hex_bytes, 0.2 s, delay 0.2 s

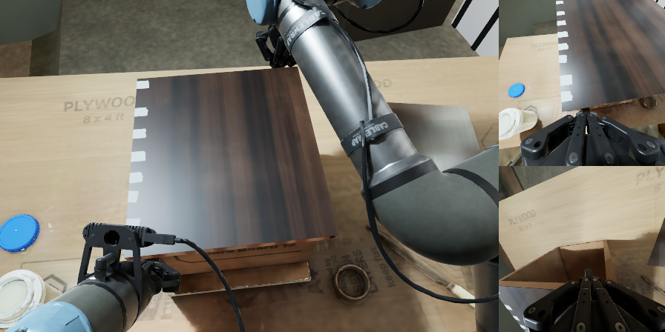R 56 575 589, -25 95 -16, 97 24 -9, 0. L -160 581 155, 3 86 50, 100 1 -8, 1. Camera 902, 0 86 51, 100 0 0

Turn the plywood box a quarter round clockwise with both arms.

7F782A80081B7E1825FFF80D7E180E7FD7FC81CFED
